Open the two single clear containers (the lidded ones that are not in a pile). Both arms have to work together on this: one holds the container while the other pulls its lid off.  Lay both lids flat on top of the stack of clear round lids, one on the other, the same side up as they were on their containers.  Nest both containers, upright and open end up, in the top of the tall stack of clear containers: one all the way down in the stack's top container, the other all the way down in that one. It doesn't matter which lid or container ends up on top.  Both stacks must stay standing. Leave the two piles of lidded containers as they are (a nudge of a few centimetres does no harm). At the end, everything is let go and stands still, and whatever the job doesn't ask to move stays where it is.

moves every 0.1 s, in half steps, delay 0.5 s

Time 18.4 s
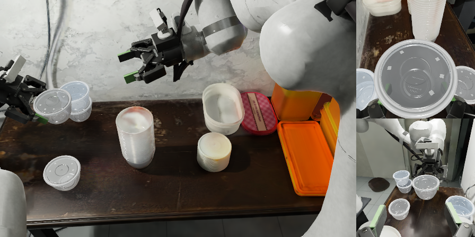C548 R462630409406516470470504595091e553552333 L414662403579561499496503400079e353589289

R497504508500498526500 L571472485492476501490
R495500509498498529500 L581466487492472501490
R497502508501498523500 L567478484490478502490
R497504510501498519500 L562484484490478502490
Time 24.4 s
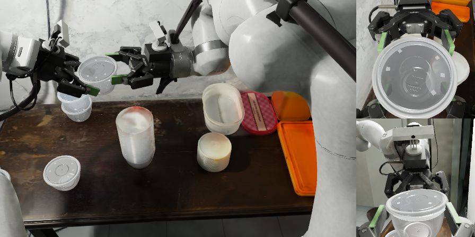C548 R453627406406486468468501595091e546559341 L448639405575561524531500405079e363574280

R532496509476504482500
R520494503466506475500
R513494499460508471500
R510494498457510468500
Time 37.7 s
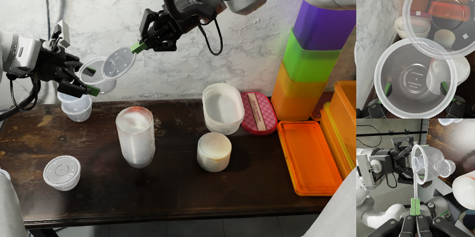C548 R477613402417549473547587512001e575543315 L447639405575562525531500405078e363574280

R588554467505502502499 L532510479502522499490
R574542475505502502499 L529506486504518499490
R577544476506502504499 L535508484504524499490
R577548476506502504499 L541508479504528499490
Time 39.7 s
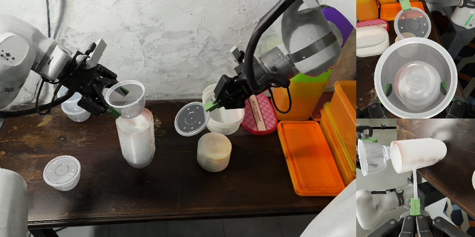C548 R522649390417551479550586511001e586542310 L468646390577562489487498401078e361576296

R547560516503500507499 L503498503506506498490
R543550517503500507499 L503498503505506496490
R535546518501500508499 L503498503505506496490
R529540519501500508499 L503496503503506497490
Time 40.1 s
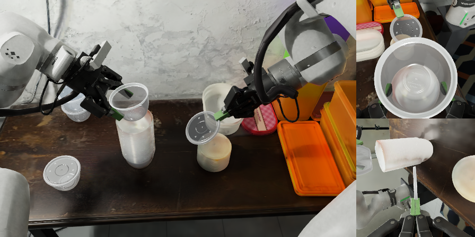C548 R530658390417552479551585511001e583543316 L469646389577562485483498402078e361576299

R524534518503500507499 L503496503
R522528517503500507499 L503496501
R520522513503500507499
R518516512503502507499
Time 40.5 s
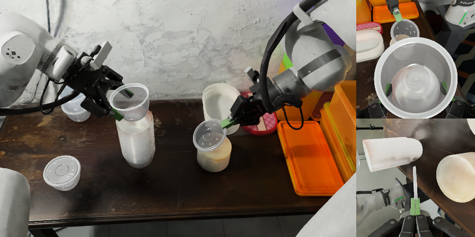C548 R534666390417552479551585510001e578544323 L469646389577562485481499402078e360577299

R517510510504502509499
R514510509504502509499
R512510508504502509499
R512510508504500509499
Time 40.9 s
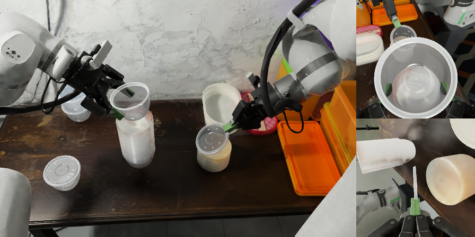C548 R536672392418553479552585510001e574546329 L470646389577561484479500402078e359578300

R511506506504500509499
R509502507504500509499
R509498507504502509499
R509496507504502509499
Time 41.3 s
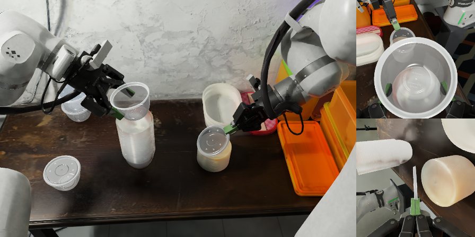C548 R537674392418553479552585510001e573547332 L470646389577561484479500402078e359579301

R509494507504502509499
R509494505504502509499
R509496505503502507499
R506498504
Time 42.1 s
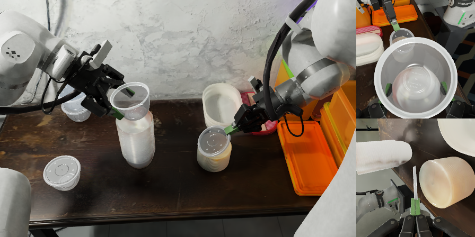C548 R538675393416550480549586511001e572548334 L470646389577561484479500402078e359579301

hold
hold
hold
R503502501 L500508500501500508490
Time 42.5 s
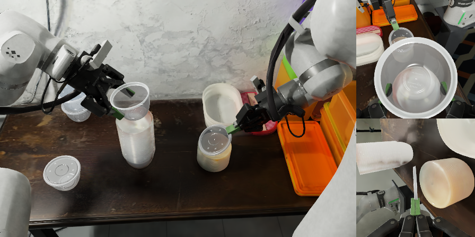C548 R539675393415549480548587511001e572549335 L470646389577561484479500402078e359579300

R506504504 L498516501504500516490
R507508508 L496528501505500524490
R510512509 L496534501507498527490
R507512508 L499532503506496526490
R507510506 L501532504505496517490
R503508503 L503528503503494512490
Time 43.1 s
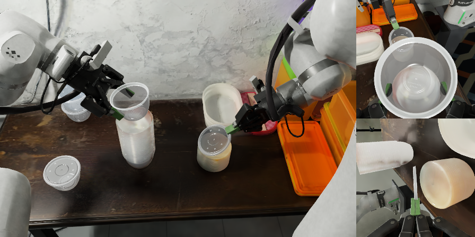C548 R538675393415549480548587511001e572549335 L469646389576563484479500402078e360577301

R503506501 L506528504502494506490
R503504501 L508524503501494504490
L508524503
L509526505
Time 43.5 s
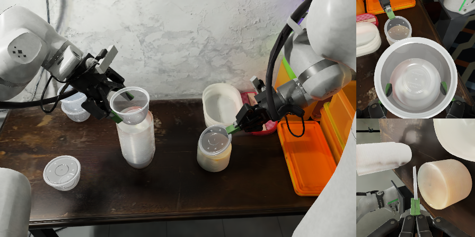C548 R539676394416550481549587511001e571549336 L468650389568571484477500403078e364573301

L510520504
L513514506
L515510505
L513508506
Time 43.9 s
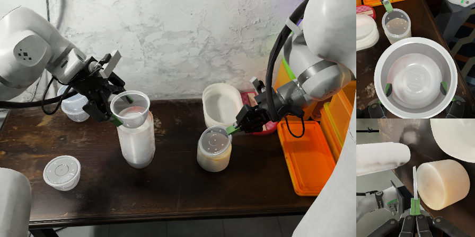C548 R539677394416550480549587511001e571550337 L468653389566574485478500403078e366570301

L513508506
L513508506
L512506504
L509502501
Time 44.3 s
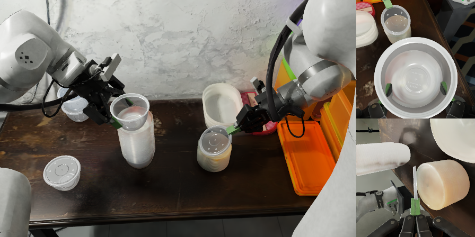C548 R540677395416550480549587511001e571550338 L467655389565574485478499402078e366570302

L504500500
hold
hold
hold
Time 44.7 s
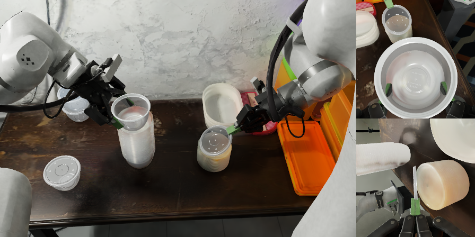C548 R540677395415550480548587511001e571550338 L468656390566574486479500402078e366570302

hold
hold
L500496500
hold
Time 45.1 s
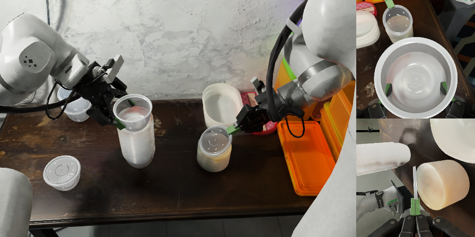C548 R540677395415550480548587511001e571550338 L469656390566574487480500402078e366570303

hold
hold
hold
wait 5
R500500500500500500540 L497500499500500500514
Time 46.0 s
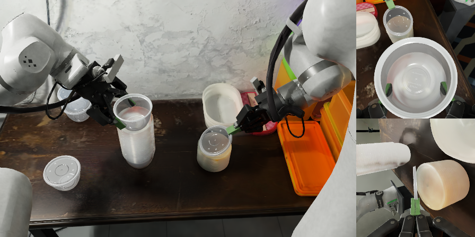C548 R540677395415550480548587511001e571550338 L469656390566574487480500402078e366571303

R500500500500500500540 L497500499500500500513
R500500500500500500540 L499500498500502500513
R500500500500500500540 L499500498500502500506
R500500500500500500540
R500500500500500500540
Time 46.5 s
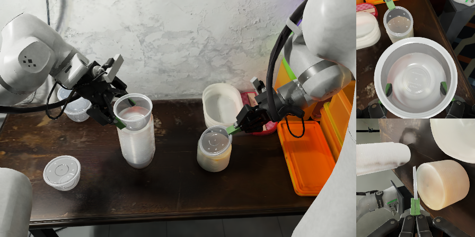C548 R540677395415550480548587511005e571550338 L469656390567573487480500402078e365571303

R500500500500500500540
R500500500500500500538
R500500500500500500529
R500500500500500500519
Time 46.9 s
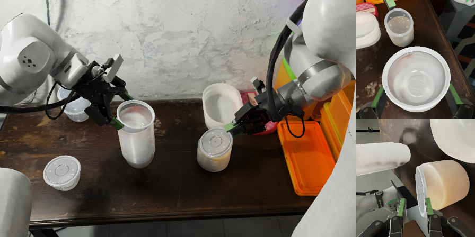C548 R540677395415550480548587511043e571550338 L469656390566574487480500402091e365571303

R500500500500500500509
hold
hold
hold
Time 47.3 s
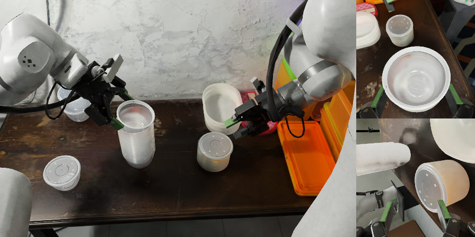C548 R540677395415550480548587511081e571550338 L469656390566574487480500402091e365571303

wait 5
L497500503
L489500504
L481498506
L465494510
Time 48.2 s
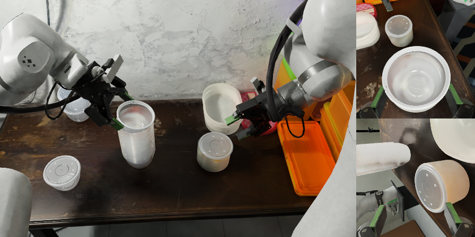C548 R540677395415550480548587511091e571550338 L469656389566573486479500402091e365571303

L452490510
R504492500 L435492509499502498500
R510486503 L422496505500506496500
R512470502 L415514497500514494500
R513454501 L415528493499518492500
R514446497499498498500 L427534490497518493500
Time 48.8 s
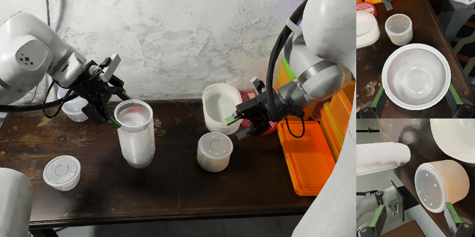C548 R540677395415550480548587511091e571550338 L466655390566574486479500402091e365571302

R503436490504494499500 L432538491497520493500
R490430487506490500500 L432540491499522492500
R482432481508488499500 L432542492500522494500
R464440475514484499500 L431544493499524492500
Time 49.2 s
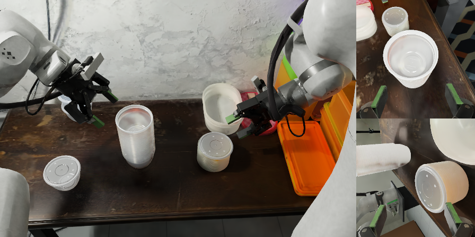C548 R540676396415550481548587512091e572550337 L453657390566573481473499404091e363574299

R450448471518480497500 L429544494497524493500
R441458465522478496500 L432542497497524493500
R437466467526476494500 L431544500499524492500
R438470469528474495500 L429546500499524492500
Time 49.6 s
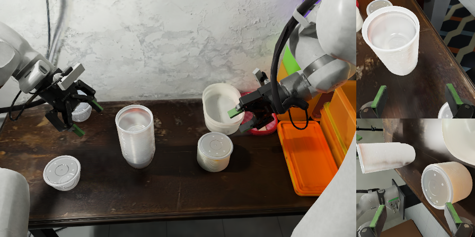C548 R540669396416550480547587517091e574547332 L441664387566570473463499407091e359578299

R441472472530476494500 L432544501500522494500
R443474475532474494500 L432548501499522492500
R443474475533474496500 L434552503499524492500
R444474479533474496500 L437554504499524492500
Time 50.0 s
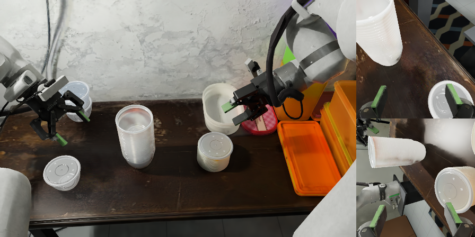C548 R533662395418551476544585529091e577545325 L430672384564568463451498413091e357583302

R443472482533474496500 L443560508499524492500
R440472485535472495500 L445564509499524492500
R446474489533476496500 L455556511500520494500
R438470497535472497500 L465548514501516493500
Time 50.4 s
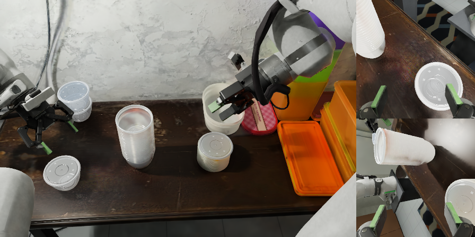C548 R523657393421555472539580546091e578543320 L419681382561565454441498419091e355588306

R432466503539468495500 L472538516502512495500
R450476505531476496500 L481522516503508497500
R444474510533474496500 L488506518
R439472514537470496500 L492496518
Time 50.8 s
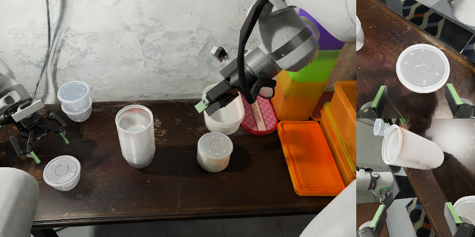C548 R514653391425559470532572561091e578543316 L410691380556562445431498428091e353595311

R454478514531476496500 L494492517
R443476518533474496500 L494490517
R439476524536472494500 L494490517
R453484523530478494500 L495490515
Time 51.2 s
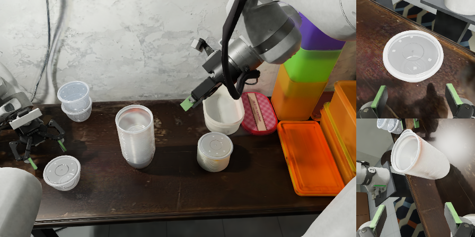C548 R504649392428563469523563574091e577542315 L407697379555560442427499431091e352600315

R443484529533474496500 L498492512
R437484536536470494500 L500492506
R451492533530476494500 L501494502
R442488538534474493500
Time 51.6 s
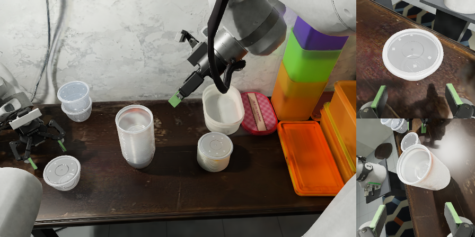C548 R496644394432567470513551585091e576542315 L407697380555560442427500432091e352600315

R435486543537470496500
R450490537531476496500
R443486542533474496500
R446488543533474496500
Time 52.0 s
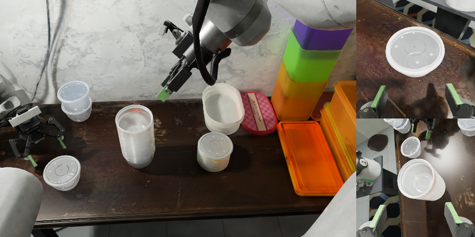C548 R487640397436571471502538592091e573543315 L406696382554561443427501432091e352600316

R449488544531476496500
R450490542528478495500
R457492539526480496500
R463494536525484497500
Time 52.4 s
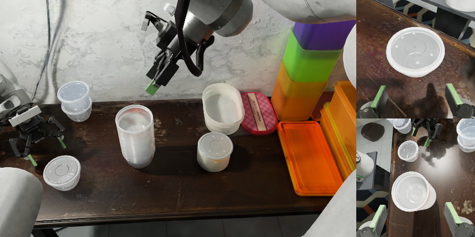C548 R480637401439575474490526596091e569543318 L406696382554561443427501432091e352600316

R468496532522486496500
R472496528520488496500
R477498522516490496500
R478498522516492496500
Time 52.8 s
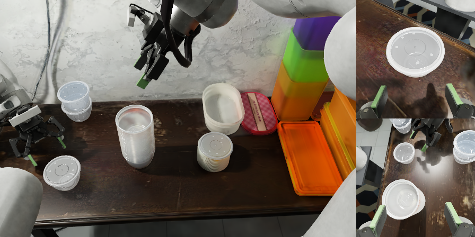C548 R473634405442578476479515597091e565544320 L406696382554561443427501432091e352600316

R478498522516492496500
R478496520516492498500
R478496520514492499500
R483498516512494497500
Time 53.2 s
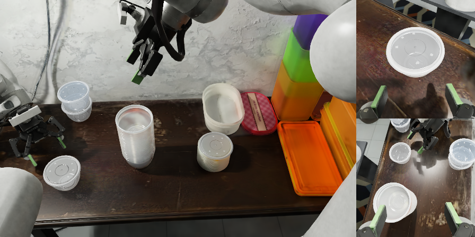C548 R469633408444579478474508596091e562545322 L406696382554561443427501432091e352600316

R488502513511496496500
R491502510509496496500
R492502507507498497500
R492502507507498497500
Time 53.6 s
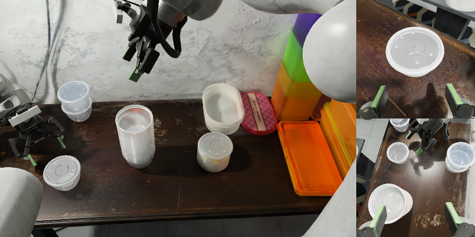C548 R467632410444580479470505595091e561546323 L406696382554562443427501432091e353600316

R494502507507498497500
R494500507507498497500
R495500504
R497500503
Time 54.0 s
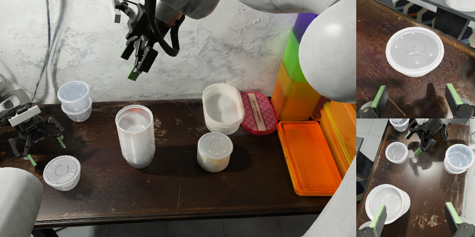C548 R467632410445581479469504595091e560546324 L406696382554561443427501432091e353600316

hold
hold
hold
hold
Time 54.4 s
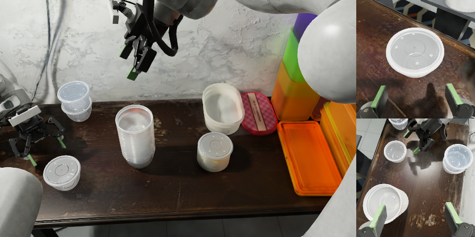C548 R466632411446582481468501595091e560546324 L406696382554561443427501432091e353600316

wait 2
L506512493
L513522489
L523534478
L531542475
L529540476
L526532479
L523526482
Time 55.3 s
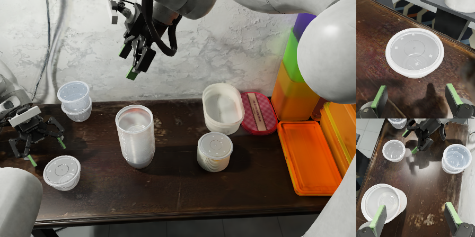C548 R466633411446582482468500595091e560546324 L407696381554561442427500432091e352600315

L520520486
L517518489
L514516492504500505500
L512516493504500505500
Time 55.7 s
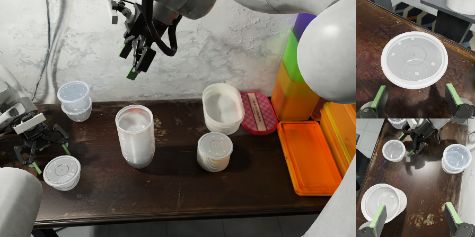C548 R466633411446582482468500595091e560546324 L411700376555559441427500432091e352600314

L513514495504500505500
L513514495506500504500
L510514498506500504500
L505514502506500504500
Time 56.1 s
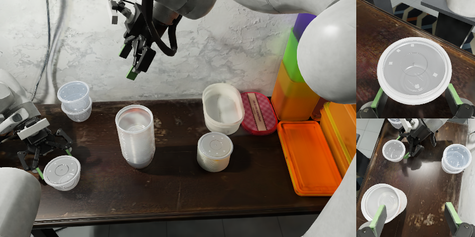C548 R466633411446582482468500595091e560546324 L414701373555559441427500432091e352600313

L502512506506498504500
L499512509506498504500
L499512509506500504500
L499512509506500504500
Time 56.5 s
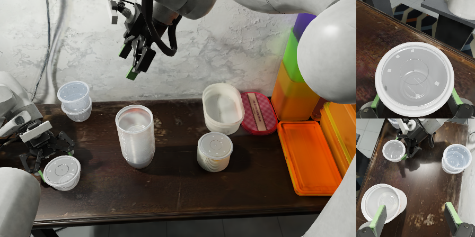C548 R466633411446582482468500595091e560546324 L416701371555558441427500432091e351600312

L501508508506500504500
L503504507
L504500505
L504500505
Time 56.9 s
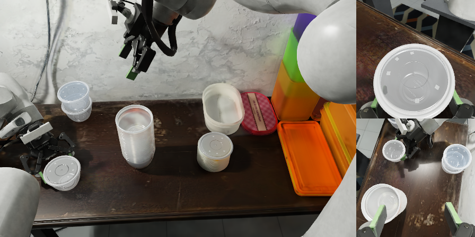C548 R466633411446582482468500595091e560546324 L416702370555559441427500431091e351600311

L503500503
L503500503
L503500501
L503500501
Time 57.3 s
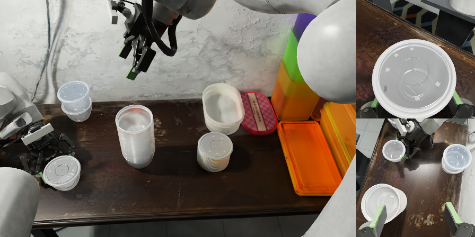C548 R466633411446582482468500595091e560546324 L416703371553562442427500432091e351600311

hold
hold
hold
hold
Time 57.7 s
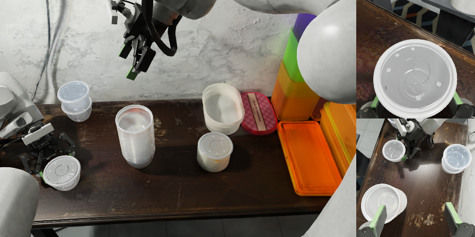C548 R466633411446582482468500595091e560546324 L416703371554562443427500432091e351601310

R500500500498500505500 L498500501498500501460
R499500498496500510500 L498500501498500501460
R496498500494500522500 L497498499498500501460
R495500498491500532500 L497496499498502501466
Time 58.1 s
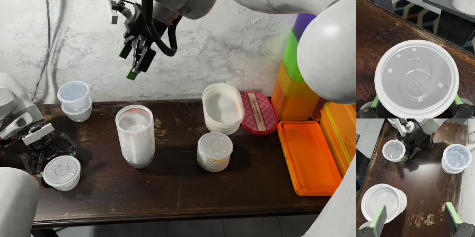C548 R466633411446582482468500595091e560546324 L417703371555561443427501431091e350602310

R497502499490498539500 L501480502498498501466
R499504498489498543500 L502464506498496501466
R500504500489498543500 L515440516499484498490
R499504498491498542500 L526420522497474499490
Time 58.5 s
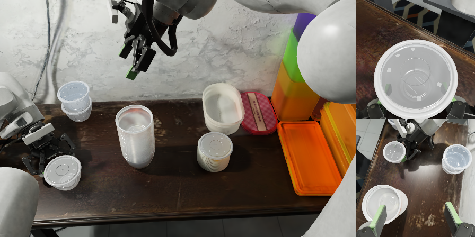C548 R465632411444580480469502595091e560546324 L417703372555562443427501431080e350602310

R499504498494498533500 L525430514497476497490
R499502498495500532500 L533430517497470497490
R497500499494500533500 L539430523497464497490
R499500498495500530500 L541438522497466499490
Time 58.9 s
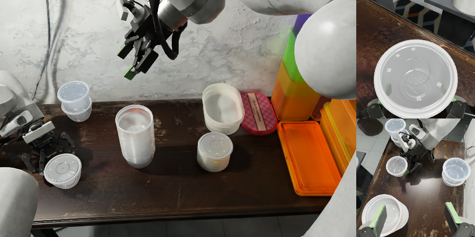C548 R464632411429566475469503595091e560547325 L417700374555563445429500430080e350601309

R502502499495500532500 L544432523497464499490
R501504502494500535500 L545430527497462499490
R502504499495500532500 L541438522497466499490
R503506501494502533500 L541434522498464501490
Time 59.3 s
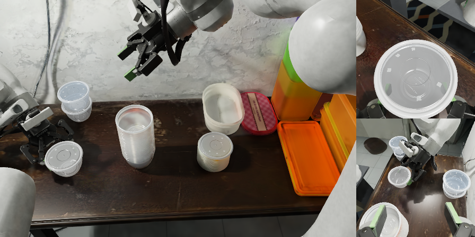C548 R463631410420553472469503595091e560548328 L420690378563562453440500420080e350600304

R501504502494502535500 L545432525496460501490
R501502502495502530500 L540440520496464501490
R501504502495502532500 L540440520496464501490
R498502501494502535500 L542438524496462501490
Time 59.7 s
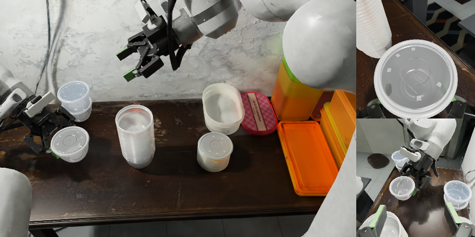C548 R462631410413539470468503595091e559549331 L425680384571561465455501411080e350598298

R498502501495502532500 L538446519496466501490
R498506501494504533500 L540444520494464502490
R498504501493504535500 L544442523494460502490
R498504501495504530500 L540452520494466502490
